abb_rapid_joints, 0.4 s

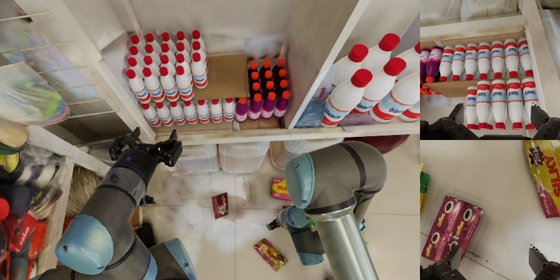R joints 114 -12 129 -207 -91 -9, 256 -122 67, 0 0 -100, -55 83 0, 87. L joints -61 -34 -152 -31 66 17, 375 307 731, 84 0 -54, -1 100 -1, 88. Camera 166 111 1253, 36 11 -93, 13 -99 -7
T_ROB_R: MoveAbsJ [113.8,-12.5,128.9,-207.2,-90.6,-8.9], vmax, fine, tool0;
T_ROB_R: g_MoveTo 86.8;
T_ROB_L: MoveAbsJ [-61.3,-33.9,-151.8,-30.8,65.7,16.6], vmax, fine, tool0;
T_ROB_L: g_MoveTo 87.6;

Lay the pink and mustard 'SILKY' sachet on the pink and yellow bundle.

T_ROB_R: MoveAbsJ [133.5,-7.8,131.4,-214.1,-90.5,-6.6], vmax, fine, tool0;
T_ROB_R: g_MoveTo 87.3;
